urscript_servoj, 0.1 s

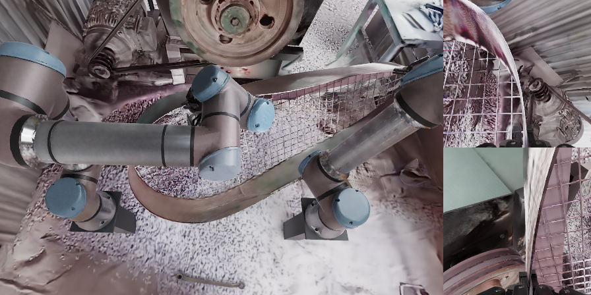R joints 27 -70 86 -53 -37 149, 514 -700 784, 49 79 -35, -56 -2 -83, 5. L joints 1 -78 81 -44 -59 -51, 282 82 837, 50 65 -57, 53 29 80, 7. Camera -168 -29 1447, 44 -1 -90, 3 -100 2
servoj([0.4687, -1.2158, 1.4942, -0.9200, -0.6431, 2.6003]) # right
rq_move(241) # right
servoj([0.0230, -1.3638, 1.4071, -0.7645, -1.0248, -0.8852]) # left
rq_move(235) # left

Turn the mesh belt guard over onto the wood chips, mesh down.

servoj([0.4666, -1.2475, 1.5231, -0.9725, -0.6483, 2.6760]) # right
rq_move(255) # right
servoj([0.0625, -1.3996, 1.4478, -0.8320, -0.9928, -0.8117]) # left
rq_move(255) # left
